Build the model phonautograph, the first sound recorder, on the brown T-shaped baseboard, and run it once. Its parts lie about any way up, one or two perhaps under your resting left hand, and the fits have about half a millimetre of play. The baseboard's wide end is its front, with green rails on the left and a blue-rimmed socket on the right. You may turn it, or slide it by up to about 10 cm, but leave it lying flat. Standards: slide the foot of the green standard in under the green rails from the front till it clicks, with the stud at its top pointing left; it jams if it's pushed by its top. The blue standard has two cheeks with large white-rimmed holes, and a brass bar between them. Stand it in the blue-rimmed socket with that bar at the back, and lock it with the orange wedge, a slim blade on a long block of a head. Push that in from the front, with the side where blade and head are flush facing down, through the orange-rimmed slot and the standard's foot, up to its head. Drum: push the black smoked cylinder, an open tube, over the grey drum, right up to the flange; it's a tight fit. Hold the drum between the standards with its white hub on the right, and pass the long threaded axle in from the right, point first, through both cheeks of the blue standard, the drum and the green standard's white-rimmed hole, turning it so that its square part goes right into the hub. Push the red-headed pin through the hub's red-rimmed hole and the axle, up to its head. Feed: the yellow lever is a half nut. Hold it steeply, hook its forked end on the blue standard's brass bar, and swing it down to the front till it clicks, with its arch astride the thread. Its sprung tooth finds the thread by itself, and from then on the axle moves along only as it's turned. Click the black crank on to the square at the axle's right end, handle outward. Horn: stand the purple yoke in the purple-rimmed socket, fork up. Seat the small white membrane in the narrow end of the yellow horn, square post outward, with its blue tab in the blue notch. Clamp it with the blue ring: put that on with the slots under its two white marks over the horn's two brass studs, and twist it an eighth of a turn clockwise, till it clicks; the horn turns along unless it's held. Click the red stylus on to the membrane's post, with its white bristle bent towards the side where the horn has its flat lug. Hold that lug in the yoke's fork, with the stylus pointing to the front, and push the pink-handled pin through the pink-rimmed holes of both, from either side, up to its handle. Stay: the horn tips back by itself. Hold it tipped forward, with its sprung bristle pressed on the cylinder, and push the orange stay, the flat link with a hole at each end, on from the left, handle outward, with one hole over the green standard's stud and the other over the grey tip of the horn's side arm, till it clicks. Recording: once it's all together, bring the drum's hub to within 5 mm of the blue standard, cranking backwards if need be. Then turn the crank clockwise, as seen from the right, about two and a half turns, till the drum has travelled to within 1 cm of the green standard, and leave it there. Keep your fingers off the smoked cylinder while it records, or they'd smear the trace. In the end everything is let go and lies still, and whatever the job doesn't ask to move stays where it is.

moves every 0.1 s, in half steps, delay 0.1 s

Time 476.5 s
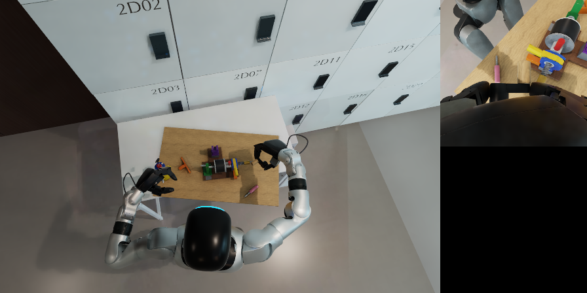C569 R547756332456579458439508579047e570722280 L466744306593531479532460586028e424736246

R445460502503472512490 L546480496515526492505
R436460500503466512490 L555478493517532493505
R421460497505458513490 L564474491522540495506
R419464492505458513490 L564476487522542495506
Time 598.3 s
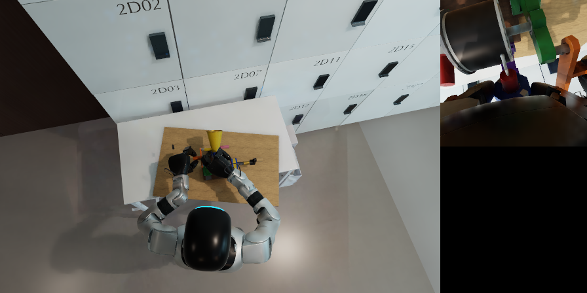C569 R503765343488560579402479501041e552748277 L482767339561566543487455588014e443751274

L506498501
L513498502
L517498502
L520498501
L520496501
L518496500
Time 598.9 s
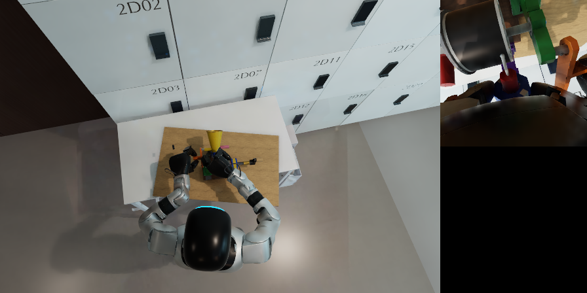C569 R503765343488560579402479501041e552748277 L482767339560567544486455588014e444752275

L516496499501506498490
L516496499501506498490
L516496499501506498490
L516496499501506498490
L516496499501506498490
L514496498501506498490
L516496499501504498490
L517498502500500500490
L517498502
L515498501
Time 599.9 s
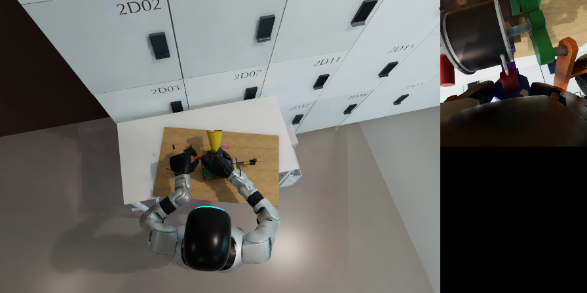C569 R503765343488561579402479501041e552748277 L483767339558568545484455588014e445752275

L514496498501506498490
L514496498501506498490
L514496498501506498490
L516498499501506498490
L516496499501506498490
L516496499501506498490
L512496497
L510496498501502498490
L517494497500504496490
L523494498500506496490
L523494498502506496490
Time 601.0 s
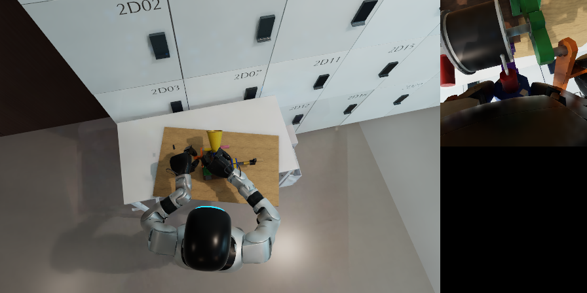C569 R503765343488561579402479501041e552748277 L483767339558568545484455588014e446752276

L525494499502506496490
L528494498502508496490
L530494499502508496490
L532494498502508496490
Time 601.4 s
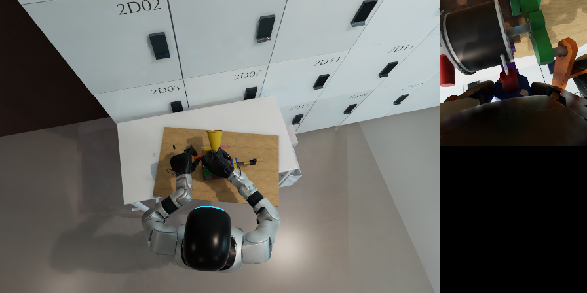C569 R503765343488561579402479501041e552748277 L483767340557568546483455588014e446752276

L530494497500508496490
L529494496500510496490
L529494496500510496490
L529494496500510496490
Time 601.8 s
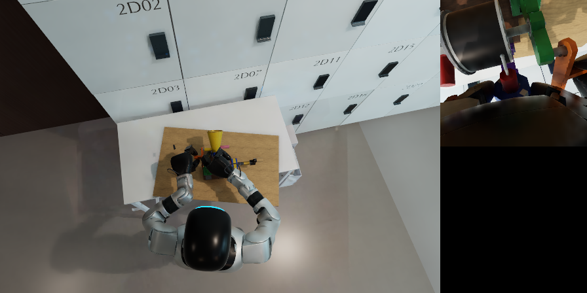C569 R503765343488561579402479501041e552748277 L483767340556568547482455587014e447752276

L529494496500510496490
L529494496501512494490
L529494496501512494490
L529494496501512494490
L529494496501510494490
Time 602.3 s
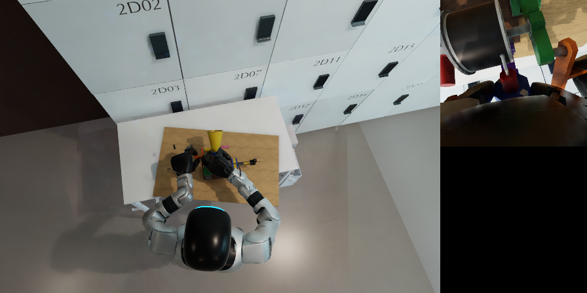C569 R503765343488561579402479501041e552748277 L483767340556569547482455588014e447752277

L529494496501510494490
L521494497502508496490
L514494498502504496490
L514494498
L521492497502506496490
L526492497503508495490
L529492496501508494490
L530492497503510495490
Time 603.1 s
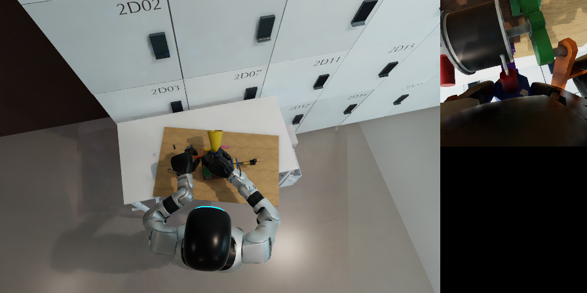C569 R503765343488561579402479501041e552748277 L483767340556568547481455587014e447752277

L532492498503510495490
L535492497503510495490
L535492497502510496490
L535490497501510494490
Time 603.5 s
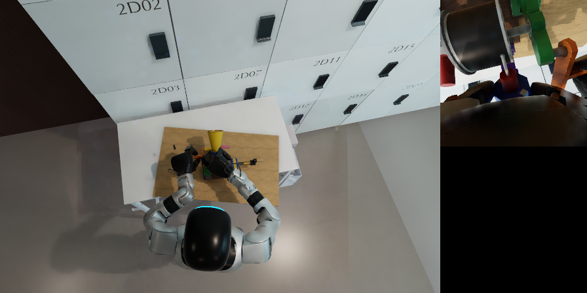C569 R503765343488561579402479501041e552748277 L483767340555568548480455587014e448753277

L533490496501512494490
L533490496501512494490
L533492496501512494490
L533490496503512495490
L533490496503512495490
L533490496503512495490
L533490496503512495490
L533490496503512495490
L533490496504512493490
L524492496503508495490
L519494498502506496490
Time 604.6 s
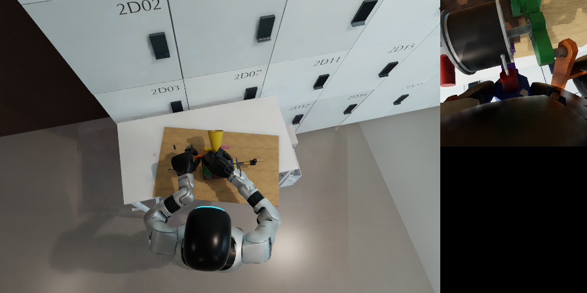C569 R503765343488561579402480501041e553748277 L484767340554569548480455587014e448753277

L514496498501504498490
L521494497502506496490
L529492496500508496490
L530492497501510494490
L531492495503510495490
L535492497503512495490
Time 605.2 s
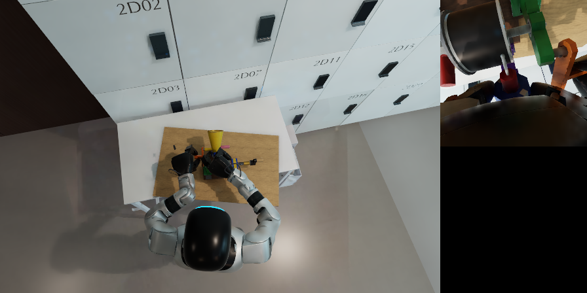C569 R503765343488561579402479501041e553748277 L484767340554569548479455587014e449753277

L535492497503510495490
L538492496503512495490
L535492497501512494490
L535492497501512494490
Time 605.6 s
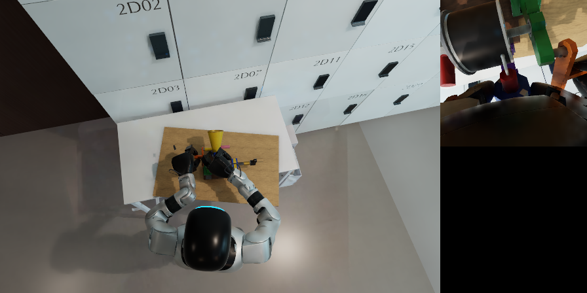C569 R503765344488561579402479501041e553748277 L484767340553569549478455587014e449753277

L535492497501512494490
L535492497501512494490
L533490496501512494490
L533492496501512494490
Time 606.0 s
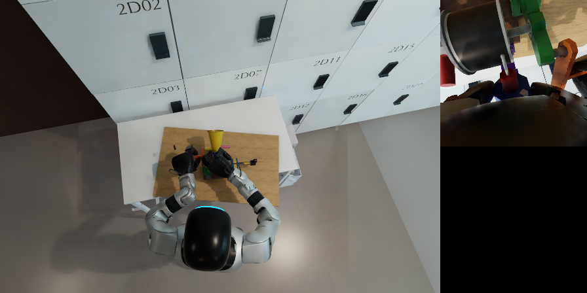C569 R503765344489561579402479501041e553748277 L484767340553569549478455587014e449753278

L533490496503512495490
L533490496503512495490
L533490496503512495490
L533490496503512495490
R500498500 L530492497503512495490
R501496503 L528492498503512495490
R503496504 L526494497502510496490
R503494504502502501490 L523494498502510496490
R503494504e510486512 L523494498502510496490
R503494504e510486512 L524494496502510496490
